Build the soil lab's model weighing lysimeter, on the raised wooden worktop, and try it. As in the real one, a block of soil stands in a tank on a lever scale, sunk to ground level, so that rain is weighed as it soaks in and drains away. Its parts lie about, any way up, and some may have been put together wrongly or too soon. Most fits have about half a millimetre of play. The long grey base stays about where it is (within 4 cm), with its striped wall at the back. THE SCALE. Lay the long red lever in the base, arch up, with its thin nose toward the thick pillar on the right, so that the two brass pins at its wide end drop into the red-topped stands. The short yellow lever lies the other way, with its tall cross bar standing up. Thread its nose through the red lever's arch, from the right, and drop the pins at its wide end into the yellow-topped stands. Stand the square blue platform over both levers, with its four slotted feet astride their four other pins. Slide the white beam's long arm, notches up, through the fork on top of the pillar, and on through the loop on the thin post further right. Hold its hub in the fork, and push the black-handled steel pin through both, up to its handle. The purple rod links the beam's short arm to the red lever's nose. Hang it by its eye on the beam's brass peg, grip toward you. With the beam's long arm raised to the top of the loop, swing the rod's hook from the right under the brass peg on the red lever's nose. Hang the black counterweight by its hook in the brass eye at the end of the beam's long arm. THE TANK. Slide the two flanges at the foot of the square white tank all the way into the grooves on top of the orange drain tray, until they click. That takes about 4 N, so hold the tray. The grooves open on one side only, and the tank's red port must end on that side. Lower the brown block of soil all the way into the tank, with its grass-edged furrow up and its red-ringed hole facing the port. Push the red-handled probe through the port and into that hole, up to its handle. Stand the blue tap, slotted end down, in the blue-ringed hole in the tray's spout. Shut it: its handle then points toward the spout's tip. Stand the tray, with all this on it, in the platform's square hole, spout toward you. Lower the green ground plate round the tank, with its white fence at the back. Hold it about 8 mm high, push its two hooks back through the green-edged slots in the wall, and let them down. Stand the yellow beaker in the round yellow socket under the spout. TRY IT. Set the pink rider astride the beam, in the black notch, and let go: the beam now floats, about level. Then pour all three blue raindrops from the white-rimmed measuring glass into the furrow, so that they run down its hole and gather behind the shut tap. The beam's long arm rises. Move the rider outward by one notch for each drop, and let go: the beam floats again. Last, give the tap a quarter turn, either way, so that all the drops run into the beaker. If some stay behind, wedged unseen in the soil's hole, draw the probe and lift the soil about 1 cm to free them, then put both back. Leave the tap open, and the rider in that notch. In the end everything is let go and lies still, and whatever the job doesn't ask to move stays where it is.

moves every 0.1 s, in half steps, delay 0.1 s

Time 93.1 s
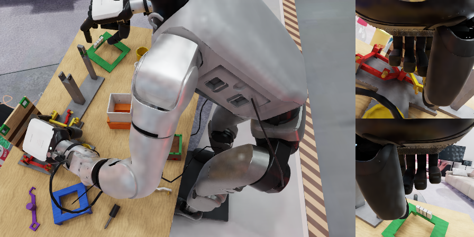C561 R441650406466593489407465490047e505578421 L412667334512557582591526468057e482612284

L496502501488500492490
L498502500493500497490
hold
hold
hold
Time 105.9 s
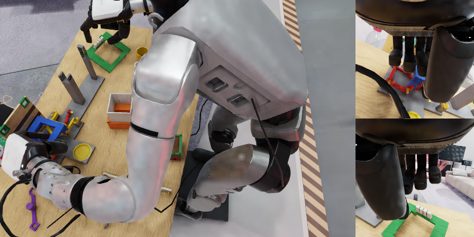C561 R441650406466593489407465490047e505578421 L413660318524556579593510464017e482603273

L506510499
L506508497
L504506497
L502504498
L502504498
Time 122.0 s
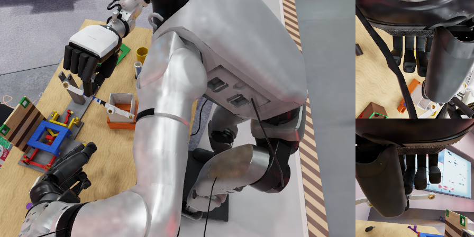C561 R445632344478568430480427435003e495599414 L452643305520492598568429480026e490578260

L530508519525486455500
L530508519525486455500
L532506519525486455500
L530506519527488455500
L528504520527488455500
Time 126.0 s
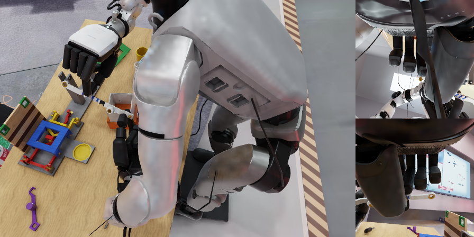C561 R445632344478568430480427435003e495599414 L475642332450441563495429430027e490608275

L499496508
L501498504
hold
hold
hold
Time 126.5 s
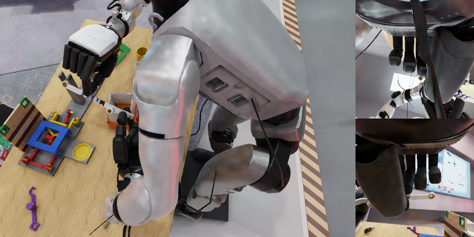C561 R445632344478568430480427435003e495599414 L475642333450441563495429430027e490607275

L500498502500500500471
L500498502500500500471
L500500502500500500492
hold
hold
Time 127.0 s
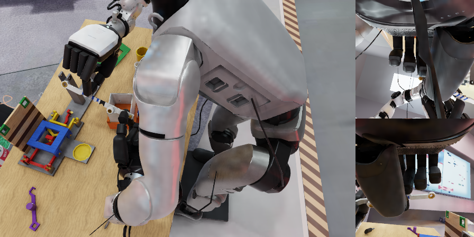C561 R445632343478568430480426435003e495599414 L475642333450441564494429430006e490607275

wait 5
R498500500500500500529
R500500500500500500529
R500500500500500500518
R500500498500500500506
hold
hold
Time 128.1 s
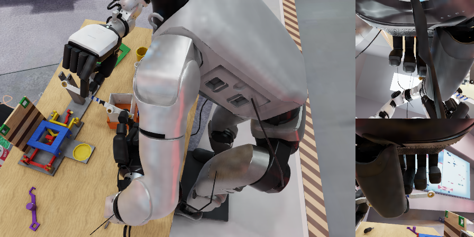C561 R444632344478568430480427435021e496598415 L475642333450441563495429430006e490607274

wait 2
R508488509
R515478518
R520470535502502498500 L483476507496506513500
R521464543500504498500 L468452513492510526500
R516468536 L466446514494508525500
R510482545501512494500 L466444518494506527500
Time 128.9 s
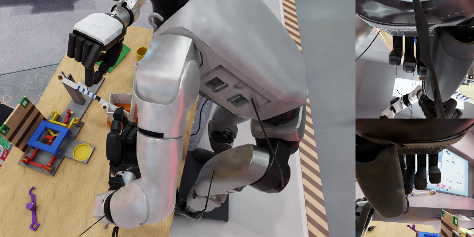C561 R448628351477570432478429434021e499591419 L471638334459439568500426433006e489604272

R502494560505522491500 L462446516493506530500
R500500561507522491500 L465452512492506528500
R496502560505524493500 L466454514493508530500
R499510567507526491500 L462452512489508532500
R500512559507522491500 L467458511492506528500
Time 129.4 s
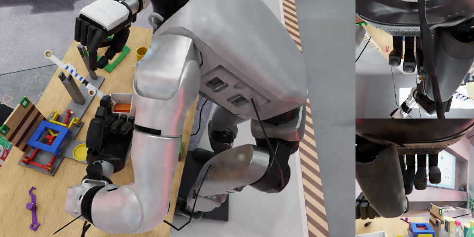C561 R449628365473575440462434435021e503581421 L464631336476439576511421440006e485599269

R504516558507524491500 L467458510493506530500
R507524566508528488500 L463460512491506534500
R508524558511522490500 L467464508490504528500
R508526560509524492500 L469466509492504528500
R513534565509526490500 L467466510489506532500
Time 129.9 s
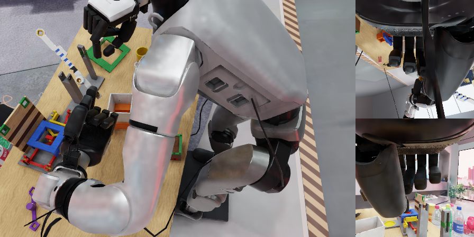C561 R450632377467580450446441441021e504573421 L456626337492444582524419447006e480594268

R516536562509524490500 L469468507491506530500
R511522539507514495500 L466472506487506533500
R508514523506504497500 L463472506486506537500
R508510513506500497500 L459474507481506546500
R510510509 L459476507481506546500
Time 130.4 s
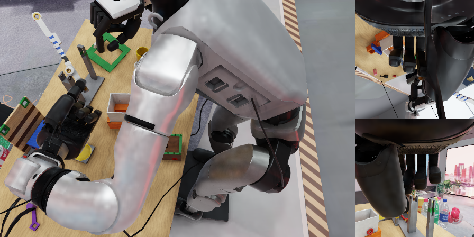C561 R451634383464581454440443445021e504572420 L450623337508452587538421453006e476590268

R510510509 L457478507480506548500
R512510508 L455478508480506548500
R509510507 L456482505480506548500
R507506505 L456484505480506548500
R504504501 L456488505480506548500
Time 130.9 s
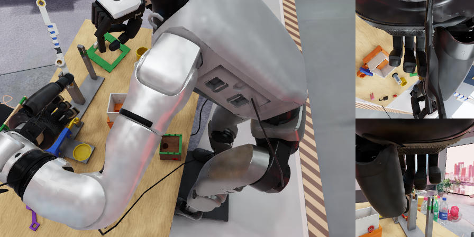C561 R452635384466582455439444444021e504572420 L441622338525471592558428462006e472586269

R504502499 L454488506480506550500
L454492504480504550500
L452492504480504550500
L452494504480504550500
L452494504480506552500
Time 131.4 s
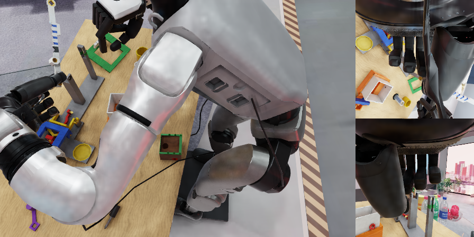C561 R452636384466583455439445443021e504572420 L432623338536497593577444468006e469584270

L452498504480506552500
L450498504481504554500
L450500504481504554500
L450500504483506554500
L450504504483506554500
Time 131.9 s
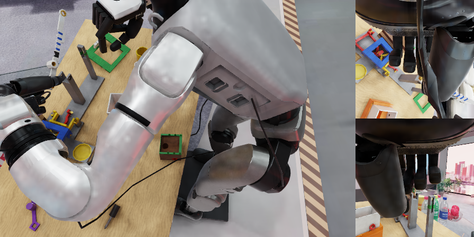C561 R452635384466583455439444443021e504572420 L425627338539519590588462470006e468584271

L448506505483506556500
L448510505483506556500
L450516502483506556500
L451522500483506554500
L455520499484508551500
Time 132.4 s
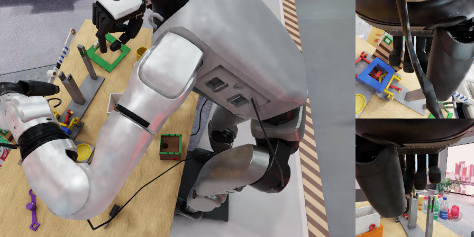C561 R452635384466583455439444443021e504572420 L417635338534545583594488468006e469587272

L460508501489506542500
L461500498491506542500
L459494497489504544500
L461488496492504538500
L468484501496502527500
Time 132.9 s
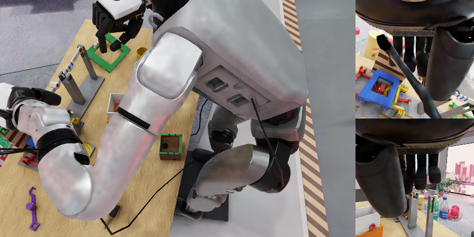C561 R452635384466583455439444443021e504572420 L414639337528558577593502464006e470590272

L472484505501502520500
L472488501501500516500
L473492496499500516500
L473492494499498516500
L471492495499498516500
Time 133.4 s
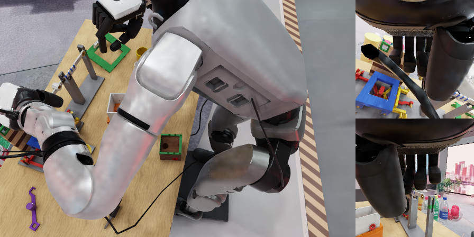C561 R452635384466583455439444443021e504572420 L414642339528558577592506462006e470592273

L470486493498496514500
L472484490498496512500
L474482490496496511500
L474482490496496511500
L474482492498496511500
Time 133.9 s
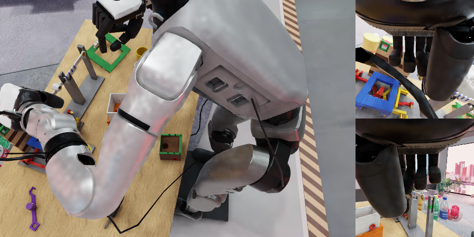C561 R452635384466583455439444443021e504572420 L413642339528558577592507462006e470592273

L474482492498496512500
L474482492498496511500
L478484491497496509500
L482490491499496506500
L489494494
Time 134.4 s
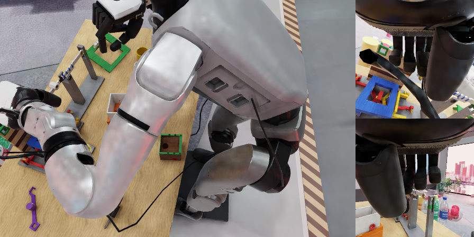C561 R452635384466583455439444443021e504572420 L412640339526559576592510461006e470592273

L488496492
hold
L511496514504506499500
L511496514504506499500
L508498511
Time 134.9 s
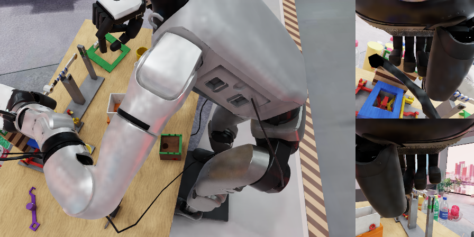C561 R452635384466583455439444443021e504572420 L409640337522561576592512464006e470592273

L505500507
L505500505
hold
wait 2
L503504504493498495500
L503506508488494492500
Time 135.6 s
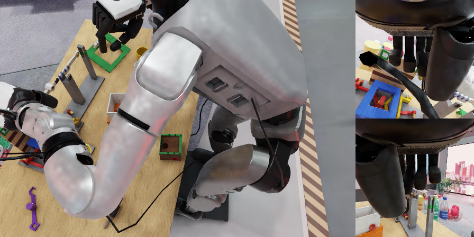C561 R452635384466583455439444443022e504572420 L410640337523561576592511463006e469592274

L506508509484492488500
L507510507484492487500
L507510503488494492500
L504508497493498495500
L502504498
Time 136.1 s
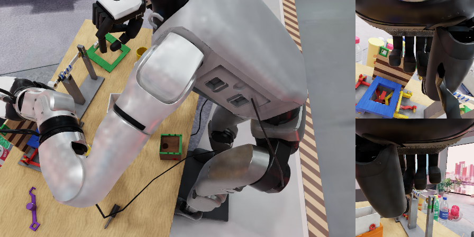C561 R452635384466583455439444443022e504572420 L411641339525566571594501466006e466592277

hold
L496498499
L496496499
L496498499
L496498499
L496498499
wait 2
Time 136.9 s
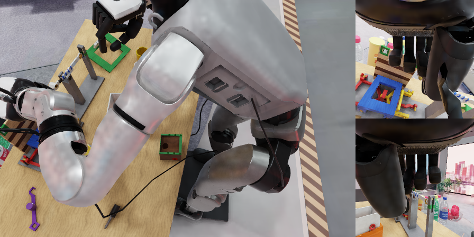C561 R452635384466583455439444443022e504572420 L411641339525566571594501466006e465593277

hold
L501500504
L504500510
L504500513
L504500513
L505498515500500502500
L507498517
L506498513501500504500
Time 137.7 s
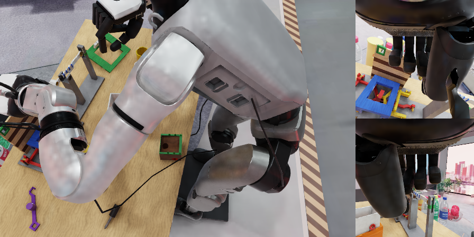C561 R452635384466583455439444443022e504572420 L412641342525566571594502466006e465593279

L504498513501500508500
L503496516504502512500
L507498517504502512500
L507496517502502512500
L507494519502504514500
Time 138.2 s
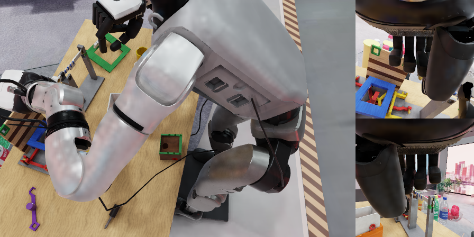C561 R452635384466583455439444443022e504572420 L412640345521567572593509465006e465595280

L507496517502504512500
L507498517504502512500
L510498521504502512500
L509498519504502510500
L509498517502502510500
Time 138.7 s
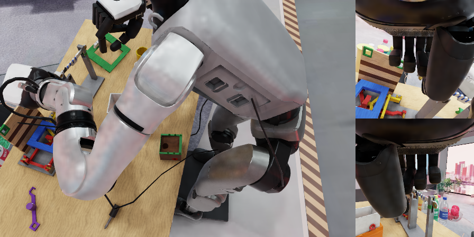C561 R452635384466583455439444443022e504572420 L413639348516567573592517464006e466598281

L509500517504502510500
L509500515503502508500
L506500509
L505500507
L505500505
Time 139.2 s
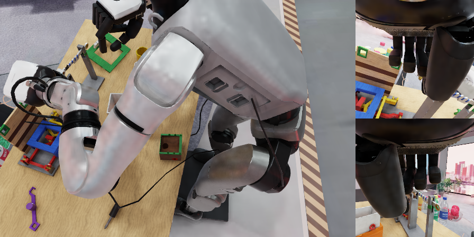C561 R452635384466583455439444443022e504572420 L413639350514567573591521463006e466599281

L505500505
L505500505
L505500503
L504500501
L504500501
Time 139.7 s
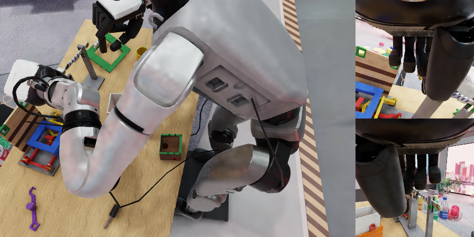C561 R452635384466583455439444443022e504572420 L414639351514566573590522463006e466599282

hold
hold
hold
L500506500504498499500
L502512500508498499500
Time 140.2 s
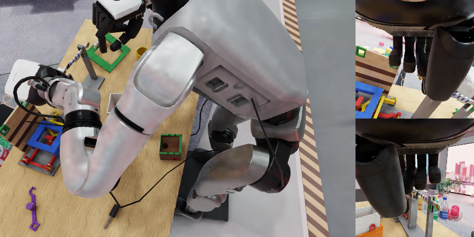C561 R452635384466583455439444443022e504572420 L414639351514566574591522464006e467600281

L500514502510498498500
L500512502510500498500
L502508502508496497500
L504502499503494495500
L506500499501492492500
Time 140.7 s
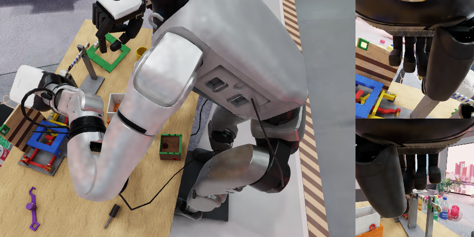C561 R452635384466583455439444443022e504572420 L415642351513562577592523467006e469601281

L508502497498492488500
L506504499494496475500
L506508501489498461500
L506512501492500467500
L503518495496500478500
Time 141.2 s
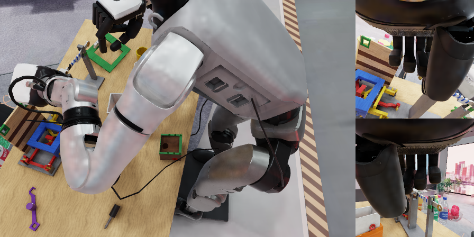C561 R452635384466583455439444443022e504572420 L415642351520563575595507469006e466600284

L501522496502502488500
L502522500506504489500
L502516502507502491500
L502514502507502493500
L502514502507502493500
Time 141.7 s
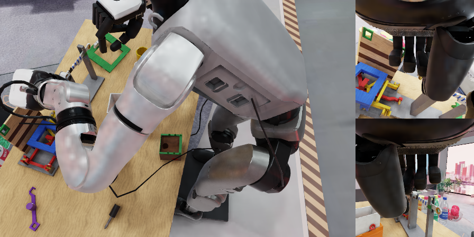C561 R452635384466583455439444443022e504572420 L415646350524561576595503468006e466600284

L501516504509502494500
L503512504507502495500
L502506502505502495500
hold
hold
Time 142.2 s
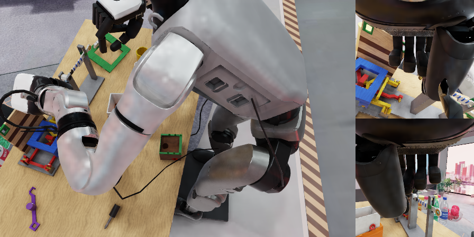C561 R452635384466583455439444443022e504572420 L415648350525558578594503467006e467601283

L502500502
hold
hold
hold
hold
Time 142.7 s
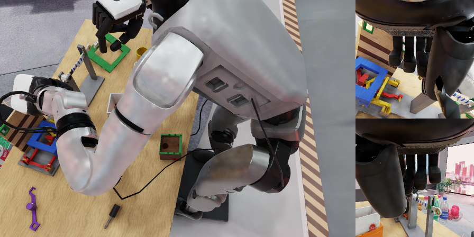C561 R452635384466583455439444443022e504572420 L415648350526557578594502467006e466601283

hold
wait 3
L502496502492498503500
L503494504485496507500
L502496500485496507500
L499502496491498506500
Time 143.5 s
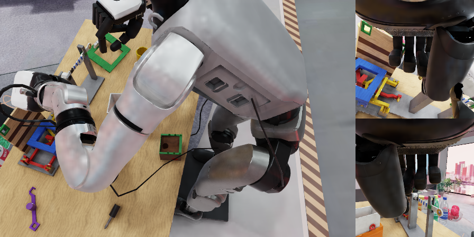C561 R452635384466583455439444443022e504572420 L415647351525561576595502468006e465600284

L499504494
L497504494
L497504494
L499504494
L499504494
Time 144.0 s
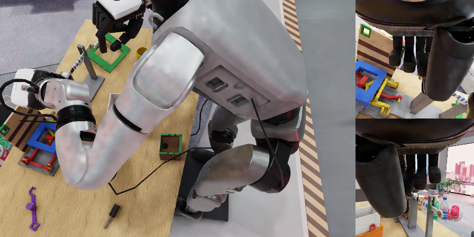C561 R452635384466583455439444443022e504572420 L415647351524562575595502468006e465600285

L499502496
L499502496
hold
hold
hold
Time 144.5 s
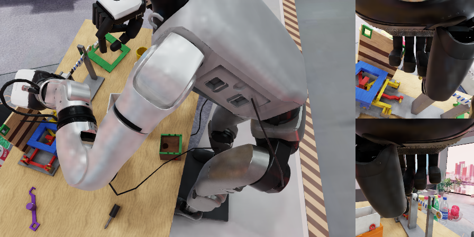C561 R452635384466583455439444443022e504572420 L415647351524562575595503468006e465600285

L500500500500500498530
L500500500500500498530
L500494498500500500518
L495484497500500502506
L495468495
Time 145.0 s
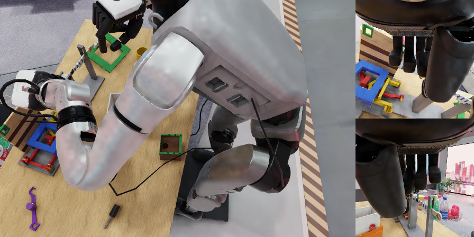C561 R452635384466583455439444443022e504572420 L415646350524563574595502467022e466599283

L495456493
L503444467504496510500
L514440441505494517500
L523456429503496520506
L524472435501498520506
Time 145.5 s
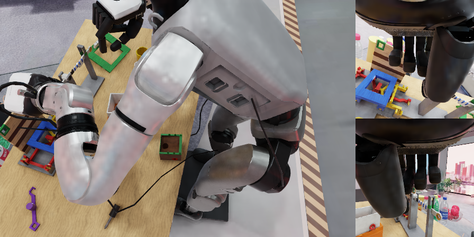C561 R452635384466583455439444443022e504572420 L418640339518566573595507470023e470595276

L523484441501500520505
L513482465503502518500
L509488466501504518509
L513498457499504516509
L522512438494502515507
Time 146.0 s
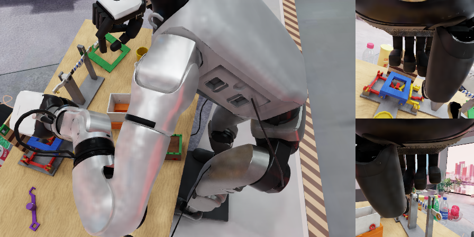C561 R452635384466583455439444443022e504572420 L425641326513569571594513469028e480588266

L510500462498502514505
L506502463496502513509
L514512451492504512508
L525526433487504508506
L513514455493502509500
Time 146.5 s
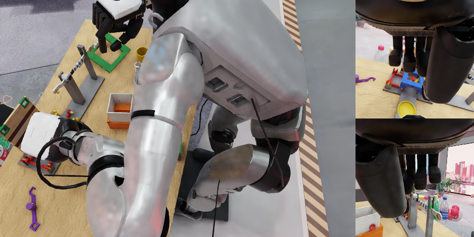C561 R452635384466583455439444443023e504572420 L431645314512575565593515466033e487579261

L511514458493504509508
L520524448489504506508
L533536432482504503506
L522524450488502504505
L524524449487504504508
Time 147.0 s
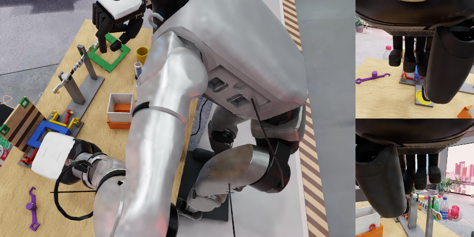C561 R452635383466583455439444443023e504572420 L437649304511580559591516461037e489574260

L531532440484504501508
L543542428480506499506
L533534444486504498500
L539536443483504497505
L548540437481504495505
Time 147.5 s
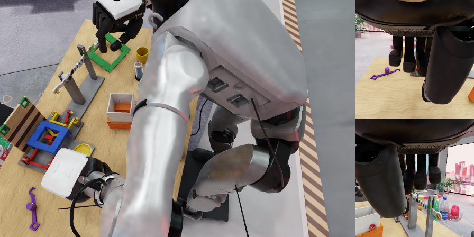C561 R452635383466583455439444443023e504572420 L441653295511586550588515455040e490572260

L557546428477504494500
L549540441481504493500
L546536448483502493500
L542534450483502493500
L540532451483502495500
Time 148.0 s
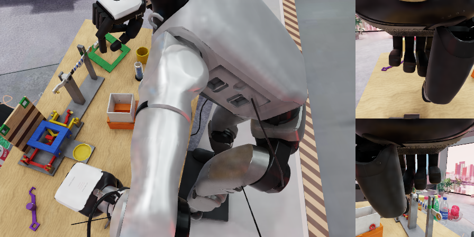C561 R452635383466583455439444443023e504572420 L448659286514591539586508449041e493573260

L539530455485502492500
L536526460487500494500
L531522466489498494500
L529522469491498493500
L529520469491498493500
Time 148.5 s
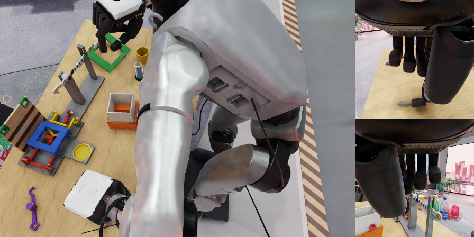C561 R452635383466583455439444443023e504572420 L452662283516593533584505446041e494574259

L531520468491498493500
L531520468491498493500
L528518471493498493500
L524514476493498493500
L523512480495498493500
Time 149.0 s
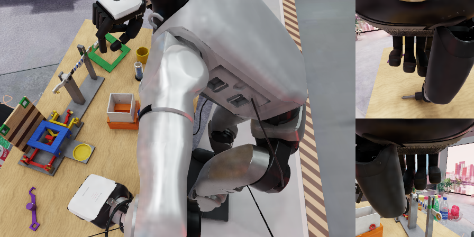C561 R452635383466583455439444443023e504572420 L453663280516594530584503445041e495575259

L521510482497498492500
L521510482497496492500
L521510480495496493500
L516508485497496494500
L511506490
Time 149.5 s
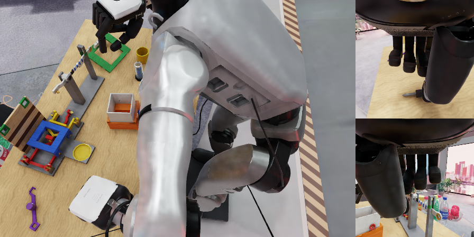C561 R452635383466583455439444443023e504572420 L455664279518594529584501445041e495575259

L507504493
L503502495
hold
hold
hold
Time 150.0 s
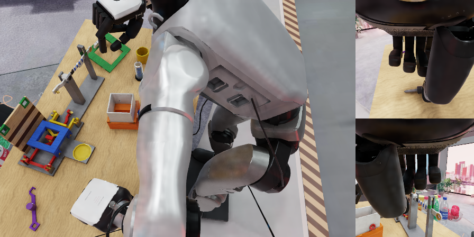C561 R452635383466583455439444443023e504572420 L455664278519594529584500446041e496575259

L502514498
L503526495
L505532495
L508522499
L506518499
L502516500
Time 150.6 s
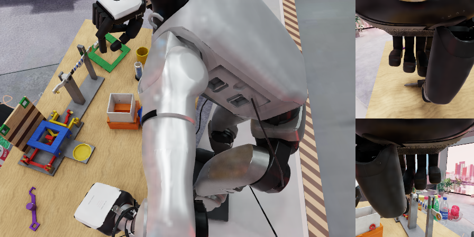C561 R452635383466583455439444443023e504572420 L456669277518594529585500447041e498580260

L500518500
L500516500
L500516500
L500516500
L500510502
